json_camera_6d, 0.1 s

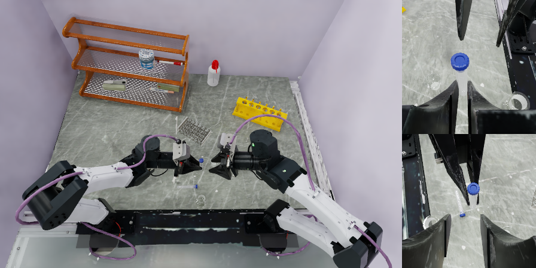R 39 104 810, -93 1 38, 21 -82 53, 35. L -6 114 861, 99 6 16, 3 85 -52, 10. Camera 948, 6 -51 -86
{"right": {"position": [0.039, 0.104, 0.810], "rotation": [-0.315, -0.570, -0.759, 0.212, -0.821, 0.530], "gripper": 0.035}, "left": {"position": [-0.006, 0.114, 0.861], "rotation": [0.169, -0.516, -0.840, 0.033, 0.854, -0.519], "gripper": 0.010}}

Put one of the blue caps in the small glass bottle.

{"right": {"position": [0.036, 0.093, 0.806], "rotation": [-0.287, -0.553, -0.782, 0.230, -0.832, 0.505], "gripper": 0.034}, "left": {"position": [-0.004, 0.114, 0.860], "rotation": [0.166, -0.515, -0.841, 0.030, 0.855, -0.518], "gripper": 0.000}}
